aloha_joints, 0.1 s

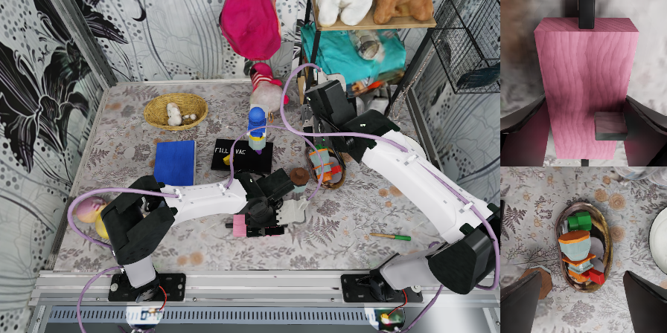R joints 33 84 81 -46 29 16, 343 -168 231, 75 -9 -65, 3 -99 17, 74. L joints -60 104 66 -38 8 29, 170 11 18, 1 -25 -97, -100 -2 -1, 58. Camera -117 6 852, 50 3 -86, 1 -100 -3
[-1.046, 1.817, 1.155, -0.668, 0.146, 0.502, 0.64, 0.575, 1.461, 1.417, -0.804, 0.504, 0.285, 0.82]

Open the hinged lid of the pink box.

[-1.065, 1.815, 1.306, -0.838, 0.162, 0.569, 0.19, 0.458, 1.389, 1.389, -0.801, 0.425, 0.192, 0.82]
